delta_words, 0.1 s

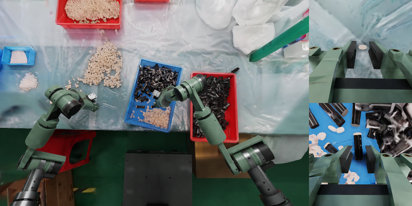R 26 817 126, -19 98 10, 47 1 88, 24. L -333 822 97, 0 100 0, 61 0 -79, 23. Camera 834, 0 99 12, 100 0 0

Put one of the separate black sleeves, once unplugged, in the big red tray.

R close 1 L right 0 open 2
